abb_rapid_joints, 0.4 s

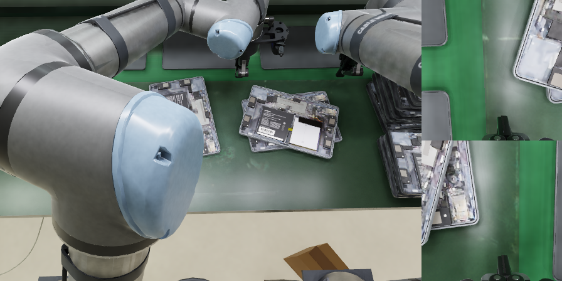R joints -86 -113 -102 -56 90 -85, 594 -395 61, -1 0 -100, 100 -2 -1, 0. L joints -114 -128 -78 -64 90 67, 599 -103 57, 0 0 -100, -100 2 0, 0. Camera 80 -4 747, 41 -2 -91, -2 -100 1
T_ROB_R: MoveAbsJ [-86.0,-113.2,-101.7,-55.6,90.1,-85.1], vmax, fine, tool0;
T_ROB_R: g_MoveTo 0.0;
T_ROB_L: MoveAbsJ [-113.6,-128.1,-78.3,-63.8,90.1,67.0], vmax, fine, tool0;
T_ROB_L: g_MoveTo 0.0;

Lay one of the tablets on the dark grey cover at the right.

T_ROB_R: MoveAbsJ [-84.8,-108.6,-108.4,-53.1,89.8,-81.9], vmax, fine, tool0;
T_ROB_L: MoveAbsJ [-114.0,-124.9,-83.5,-61.7,90.2,68.7], vmax, fine, tool0;
T_ROB_L: g_MoveTo 0.2;
